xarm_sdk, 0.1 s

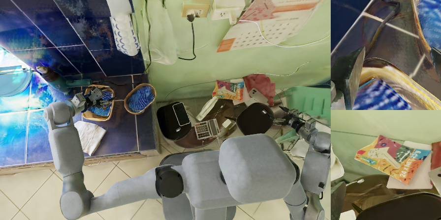R 292 -447 372, 72 32 -61, 39 -92 -2, 88. L 444 455 555, 47 -59 -66, -85 -50 -16, 56. Camera 63 222 1569, 25 -3 -97, -12 -99 0
right.set_servo_cartesian([292.1, -446.7, 371.9, -178.5, -52.3, 21.8])
right.set_gripper_position(850)
left.set_servo_cartesian([444.1, 455.1, 554.7, -166.3, -47.1, -69.6])
left.set_gripper_position(544)

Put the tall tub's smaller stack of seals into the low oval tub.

left.set_servo_cartesian([448.7, 467.4, 559.4, -167.2, -39.8, -77.7])
left.set_gripper_position(541)
